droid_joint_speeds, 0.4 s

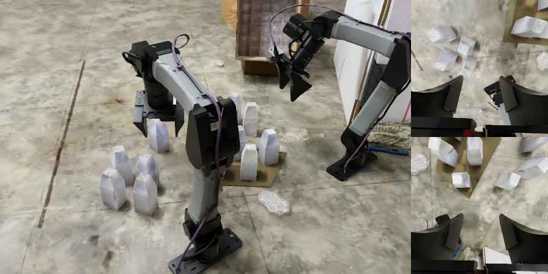R joints 14 74 80 -74 -27 -50, 230 -194 222, 20 52 -83, 94 -35 1, 78. L joints -4 80 92 -83 11 30, 253 277 243, 31 -21 -93, -58 -81 -1, 78. Camera -499 677 836, 65 -48 -59, -59 -81 0

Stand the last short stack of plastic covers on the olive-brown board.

[0.00, 0.01, 0.01, -0.02, 0.00, -0.01, 0.10, 0.00, 0.00, 0.00, 0.00, 0.00, 0.00, 0.09]
